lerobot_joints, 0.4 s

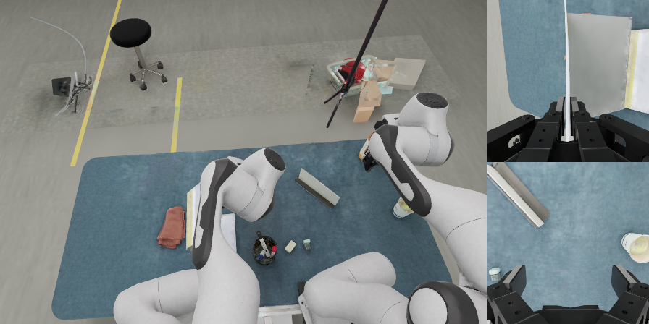R joints 18 -37 -40 -139 -24 108 -55, 351 -449 335, 0 0 -100, 2 -100 0, 81. L joints 12 -49 -49 -146 -1 94 -66, 260 133 326, 0 60 -80, 1 -80 -60, 5. Camera -108 28 1192, 52 -2 -85, -7 -100 -2
{"right_j1.pos": 17.6, "right_j2.pos": -36.7, "right_j3.pos": -40.1, "right_j4.pos": -138.7, "right_j5.pos": -24.0, "right_j6.pos": 107.5, "right_j7.pos": -54.7, "right_grip.pos": 95, "left_j1.pos": 12.1, "left_j2.pos": -49.1, "left_j3.pos": -49.4, "left_j4.pos": -146.2, "left_j5.pos": -1.0, "left_j6.pos": 94.4, "left_j7.pos": -65.9, "left_grip.pos": 6}

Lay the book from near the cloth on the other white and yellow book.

{"right_j1.pos": 17.6, "right_j2.pos": -36.7, "right_j3.pos": -40.1, "right_j4.pos": -138.7, "right_j5.pos": -24.0, "right_j6.pos": 107.5, "right_j7.pos": -54.7, "right_grip.pos": 95, "left_j1.pos": 14.2, "left_j2.pos": -42.3, "left_j3.pos": -59.0, "left_j4.pos": -140.0, "left_j5.pos": -5.7, "left_j6.pos": 93.8, "left_j7.pos": -75.1, "left_grip.pos": 0}
